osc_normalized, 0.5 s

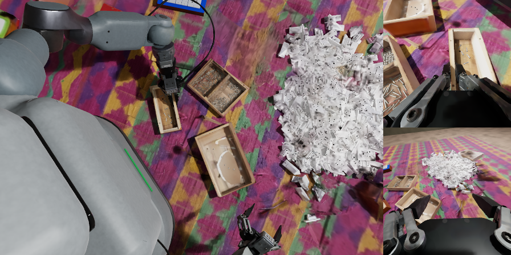R 296 -333 230, 77 22 -60, 28 -96 1, 101. L 256 138 19, -28 -67 -69, -92 38 0, 10. Camera 206 -47 1233, 4 6 -100, 83 -55 0

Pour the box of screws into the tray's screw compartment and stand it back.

[0.000, 0.000, 0.000, 0.000, 0.000, 0.000, -1.00, 0.000, -0.003, 0.096, 0.000, 0.000, 0.000, 1.00]
